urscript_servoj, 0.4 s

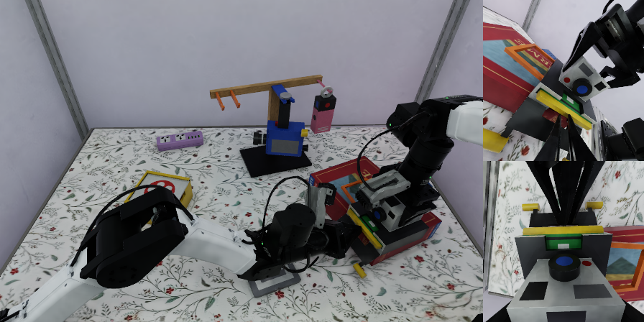R joints 13 94 76 -72 -9 -100, 276 -312 125, -3 14 -99, 92 39 3, 70. L joints -69 144 96 40 -1 -42, 248 -235 91, 38 -91 -15, -66 -38 65, 10. Camera -166 0 647, 76 2 -65, 1 -100 -1
servoj([0.2184, 1.6381, 1.3258, -1.2588, -0.1493, -1.7523]) # right
rq_move(64) # right
servoj([-1.2005, 2.5168, 1.6719, 0.6974, -0.0212, -0.7286]) # left
rq_move(228) # left

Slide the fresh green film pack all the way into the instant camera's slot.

servoj([0.2199, 1.6567, 1.3060, -1.2326, -0.1494, -1.7511]) # right
rq_move(103) # right
servoj([-1.2007, 2.5417, 1.7237, 0.6644, -0.0167, -0.7287]) # left
rq_move(224) # left
